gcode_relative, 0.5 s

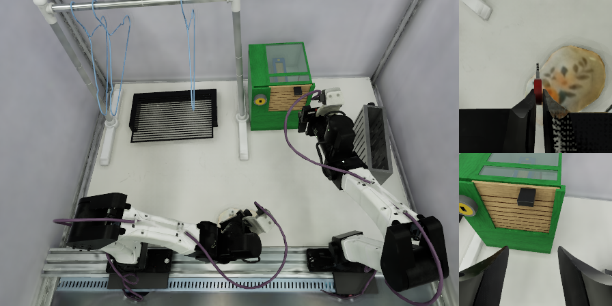R 392 -226 241, 98 16 -13, 16 -99 -2, 56. L 113 -6 89, 73 -39 -56, -67 -57 -48, 8. Camera -174 -13 980, 50 4 -87, 0 -100 -4

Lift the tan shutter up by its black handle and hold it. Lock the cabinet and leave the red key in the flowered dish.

T1 G91 G1 X-0.1 Y0.3 Z0.0 A0.0 B0.0 C0.0 S55.6
T2 G91 G1 X0.0 Y-0.3 Z0.4 A0.0 B0.0 C0.0 S0.0
